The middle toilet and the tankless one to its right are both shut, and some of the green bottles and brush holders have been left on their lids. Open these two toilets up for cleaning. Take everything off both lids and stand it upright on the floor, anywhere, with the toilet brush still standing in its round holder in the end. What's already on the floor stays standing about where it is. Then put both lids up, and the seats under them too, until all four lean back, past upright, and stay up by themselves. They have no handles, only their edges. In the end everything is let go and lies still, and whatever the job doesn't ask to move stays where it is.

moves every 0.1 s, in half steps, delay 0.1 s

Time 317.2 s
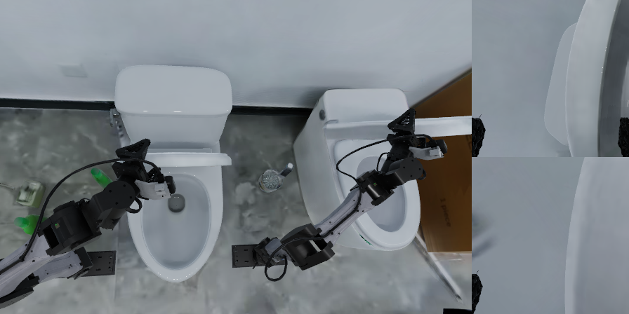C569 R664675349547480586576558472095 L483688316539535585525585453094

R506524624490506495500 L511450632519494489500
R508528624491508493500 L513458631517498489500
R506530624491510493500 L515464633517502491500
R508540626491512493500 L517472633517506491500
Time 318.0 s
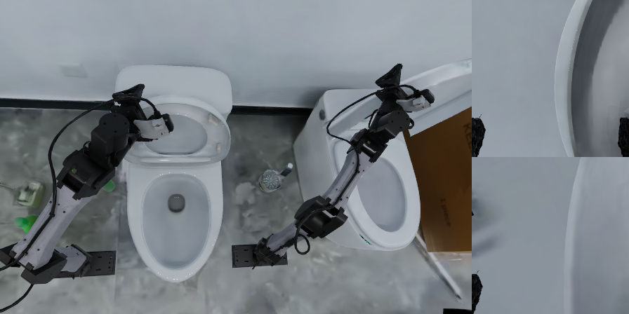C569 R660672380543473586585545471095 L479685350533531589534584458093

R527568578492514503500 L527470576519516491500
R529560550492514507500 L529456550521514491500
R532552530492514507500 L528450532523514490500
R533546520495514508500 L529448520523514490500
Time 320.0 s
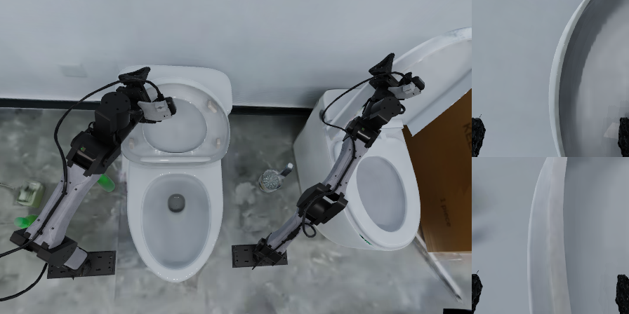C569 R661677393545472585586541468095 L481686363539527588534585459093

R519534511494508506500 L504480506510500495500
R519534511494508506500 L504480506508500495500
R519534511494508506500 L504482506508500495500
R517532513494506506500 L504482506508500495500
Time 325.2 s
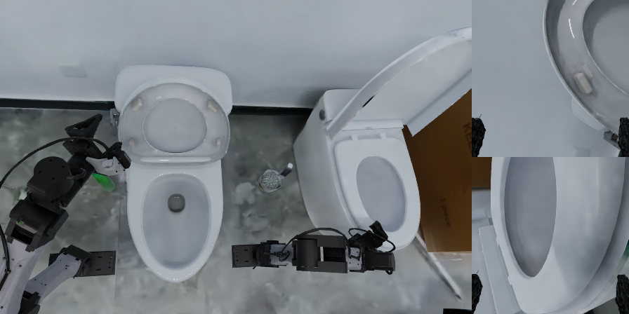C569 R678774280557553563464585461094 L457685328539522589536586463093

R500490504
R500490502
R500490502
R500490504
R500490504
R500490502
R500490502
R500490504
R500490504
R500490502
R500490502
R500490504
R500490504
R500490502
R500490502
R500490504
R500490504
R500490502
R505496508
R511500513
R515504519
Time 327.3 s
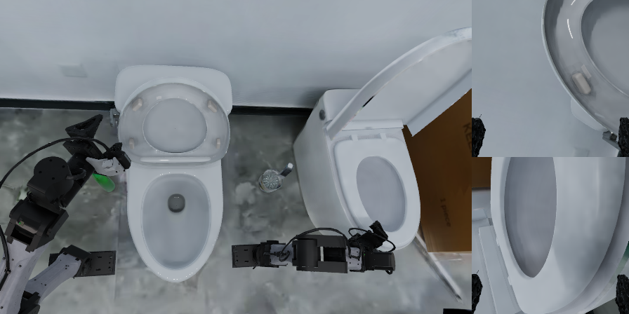C569 R678774280558553562464585461094 L458685328539522589536586463093

R517506519
R519502517506502498500
R519498513506502496500
R515498509504502498500
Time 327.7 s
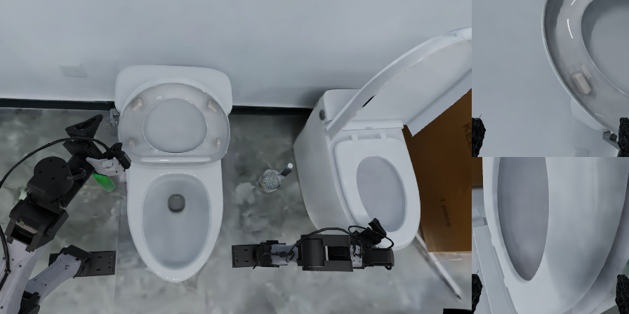C569 R680778283556554563463584461094 L458685328539522589536586463093

R510502507504502500500
R509508507502502500500
R507514510502502502500
R505518510500502504500
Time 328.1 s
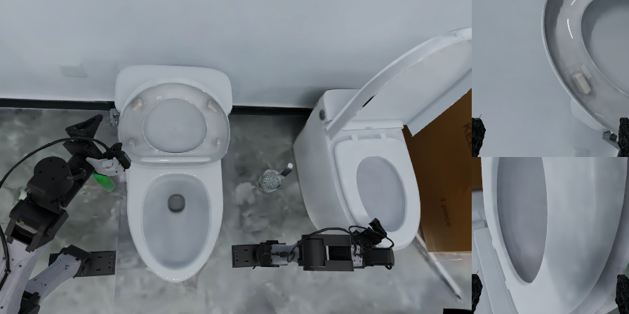C569 R680778283556554563461584463094 L458685328539522589536586463093

R503524510
R503524510
R503524512
R503524512
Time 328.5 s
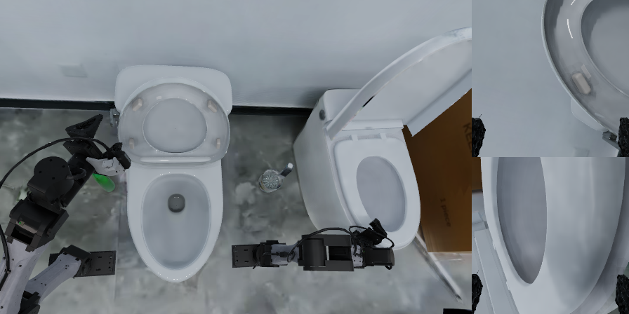C569 R680778283556554562460584463094 L458685328539522589536586463093

R501524512
R501524512
R501524512
R501524512
R501524512
R496510506
R492498501
R492488497500498498500
R492476495502496494500
R493468490501496492500
R493458490501496490500
R492458495503496490500
R492460495503498492500
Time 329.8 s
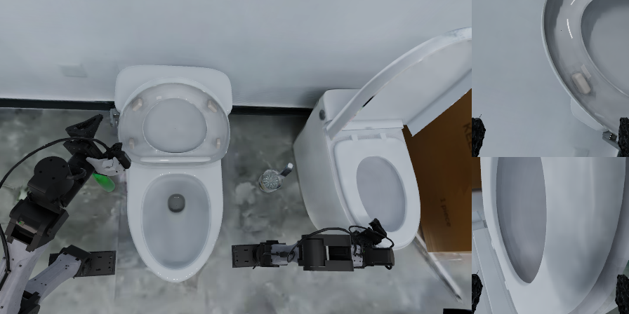C569 R680778283556554562461584462094 L458685328539522589536586463093

R494464494503498492500
R492468495504498494500
R492470495504498494500
R492470495504498494500
R492470495504498494500
R492470495504498494500
R492470495504498494500
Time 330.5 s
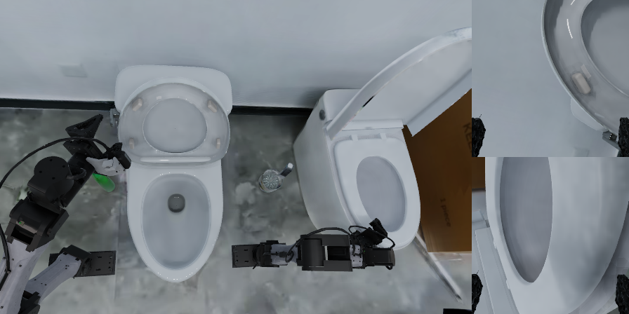C569 R680777282557553562462584462094 L458685328539522589536586463093

R492474499504496496500
R492488503
R492502505
R494504502
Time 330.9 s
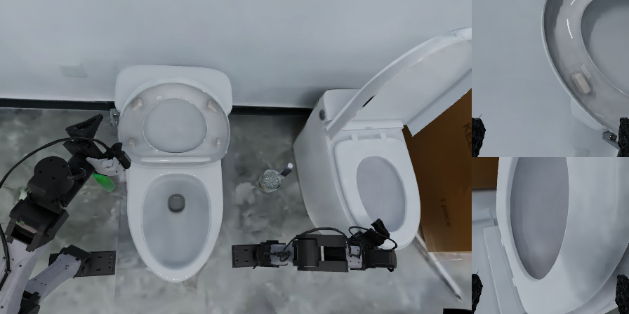C569 R680773282559551563466586462094 L458685328539522589536586463093

R496502502
R498502500
R498502500
hold
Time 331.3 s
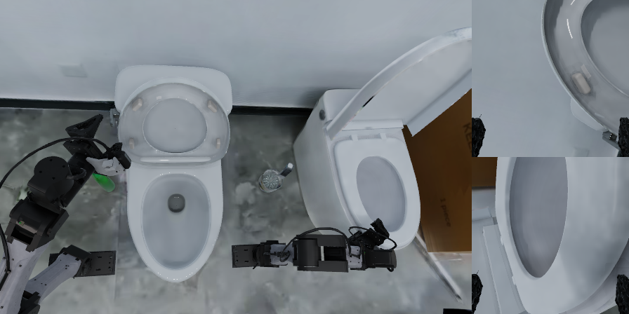C569 R679773282558551563465586462094 L458685328539522589536586463093

R502508506
R507514510
R511520513
R515526517
R519534517
R521538521
R517536517500502504500
R513534513500504506500
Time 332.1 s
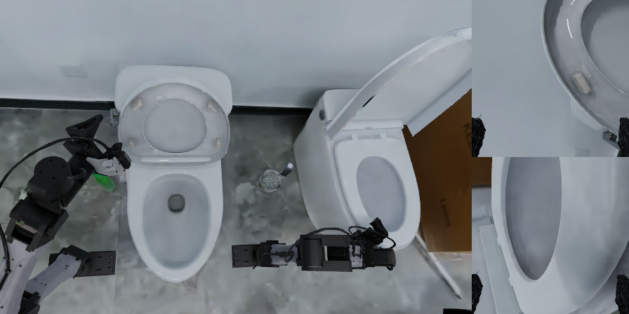C569 R680776283557551564465586462094 L458685328539522589536586463093

R509532507501506508500
R507536508501506508500
R507538508499506510500
R505542508499506510500
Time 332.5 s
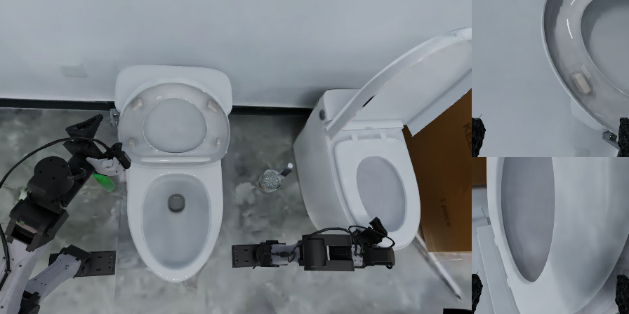C569 R681778284556552564464585462094 L458685328539522589536586463093

R503538508499504510500
R502538506499504510500
R500538506499504510500
R500538506499504510500
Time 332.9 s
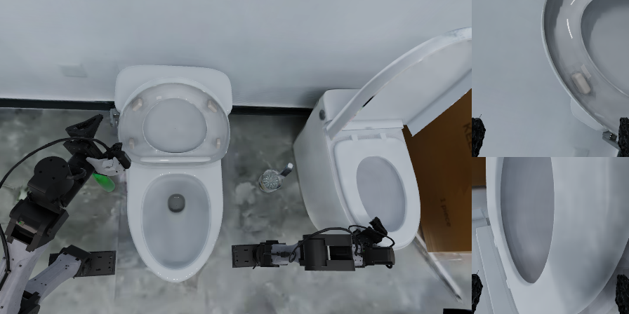C569 R681778284557552564464585462094 L458685328539522589536586463093

R500538506499504510500
R500538506499504510500
R500538506499504510500
R498538504499504512500
R492536503499504514500
R492536503499504512500
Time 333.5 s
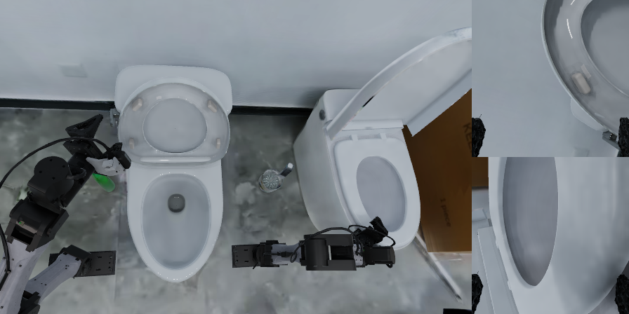C569 R682778284557551564465586463094 L458685328539522589536586463093

R498526504500502506500
R509516507502500498500
R511518509
R515518511
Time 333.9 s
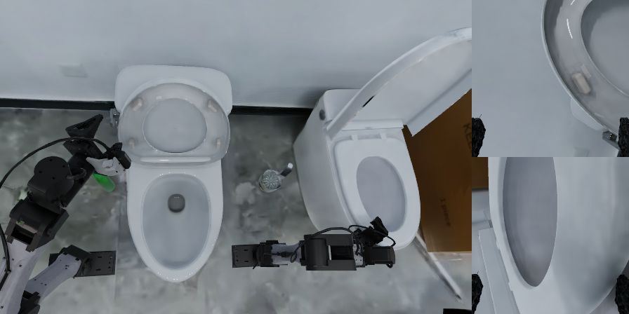C569 R682778284558551564464586464094 L458685328539522589536586463093

R515518511
R517518511
R515514509505498490500
R514510507511498483500
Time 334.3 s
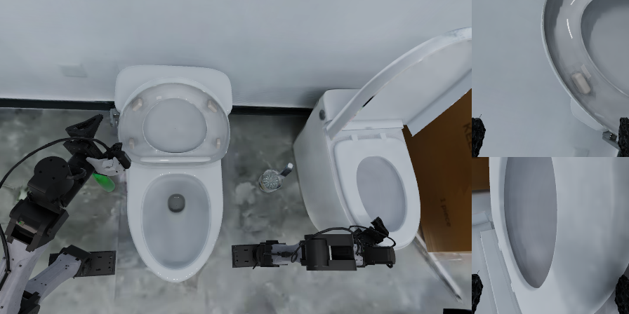C569 R683778284558551564463586465094 L458685328539522589536586463093

R508506501519498477500
R506504500526498468500
R506498500532498464500
R502496498528498468500
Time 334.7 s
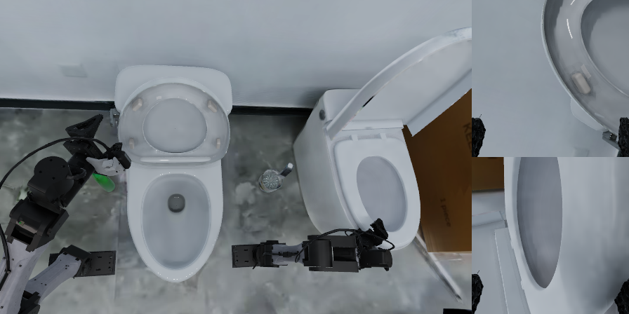C569 R683777284561541567470591472094 L458685328539522589536586463093

R504496498524498470500
R504496502524500470500
R508492505522498471500
R510496507520500475500
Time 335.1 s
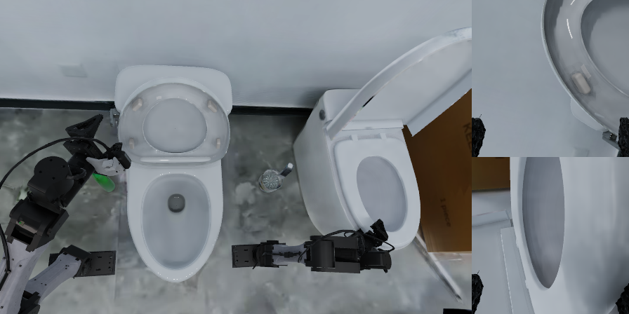C569 R684777283562538569472592475093 L458685328539522589536586463093

R510494507518500473500
R509496511509500487500
R511498513507502490500
R509500513504500494500
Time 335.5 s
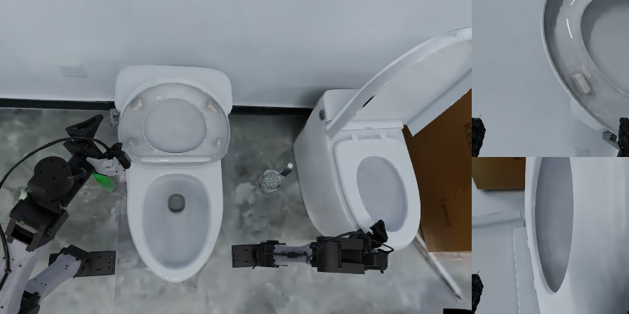C569 R685776283565527571481596481094 L458685328539522589536586463093

R500500500500500500500
R500500500
hold
hold
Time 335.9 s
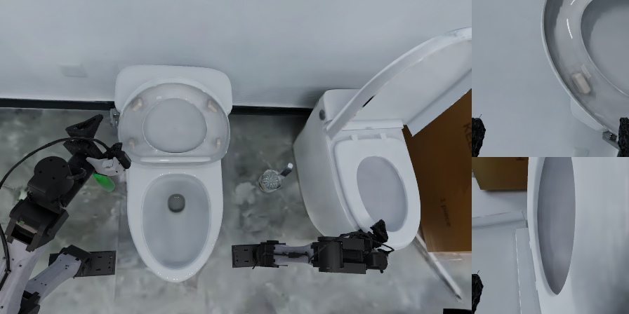C569 R686776283565526571481596481094 L458685328539522589536586463093

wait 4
R504490502500500498500
R506480506500500494500
R508466505499498488500
R510454507499498484500
R513438509499496480500
R515424509498496474500
R513406511500494470500
R513386513500492464500
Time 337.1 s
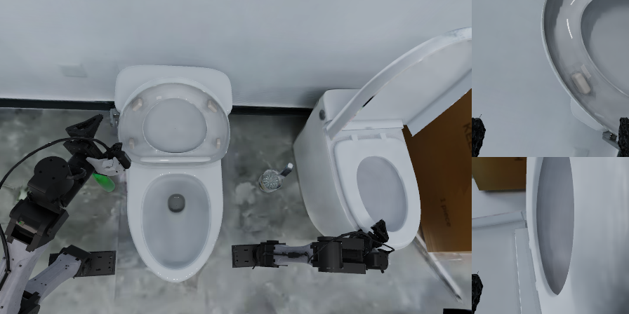C569 R686776284565527571480596481094 L458685328539522589536586463093

R507364516500490462500
R503344518501488458500
R500326524501486456500
R496320528501484454500
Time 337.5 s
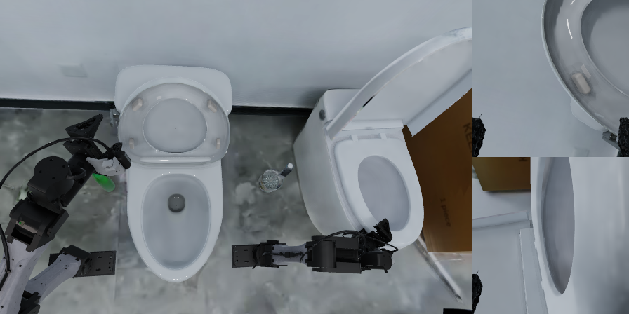C569 R686771284565527571480596481094 L458685328539522589536586463093

R490314537503484452500
R487308543505482450500
R483306551507482449500
R482306557507482451500
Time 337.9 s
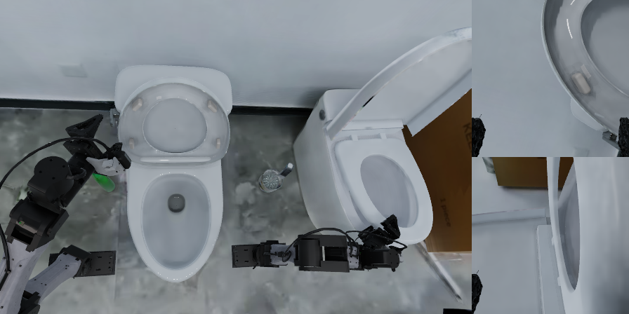C569 R685756286566522572488597481094 L458685328539522589536586463093

R478306566509482453500
R476310570509484455500
R475316574511484457500
R471320578511486459500
